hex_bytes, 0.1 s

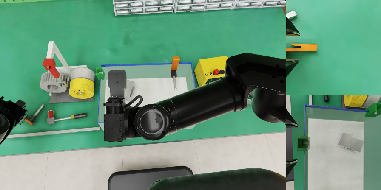R -66 661 210, -2 95 30, 100 1 4, 58. L -519 794 274, -45 86 23, 46 0 89, 43. Camera 862, 0 91 42, 100 0 0

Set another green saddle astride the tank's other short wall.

7FD7FD8C18228007F273F80080080080080080096E
